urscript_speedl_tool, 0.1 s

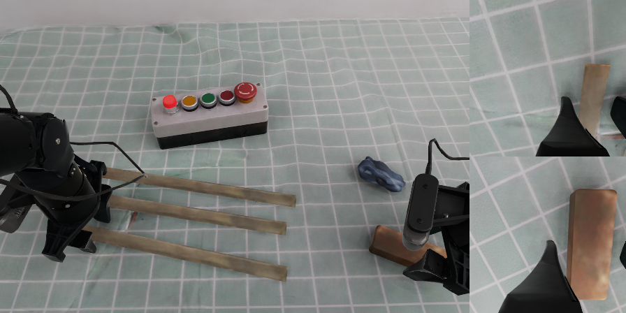R 227 488 207, -31 94 12, 43 3 90, 63. L -222 503 249, 0 100 0, 23 0 97, 40. Camera 517, -3 80 60, 100 3 0

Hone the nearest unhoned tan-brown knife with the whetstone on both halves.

speedl(in_tool([-0.001, -0.002, -0.007, 0.00, 0.00, 0.00]), a=5) # right
rq_move(92) # right
speedl(in_tool([-0.002, -0.006, 0.000, 0.00, 0.00, 0.00]), a=5) # left
rq_move(148) # left
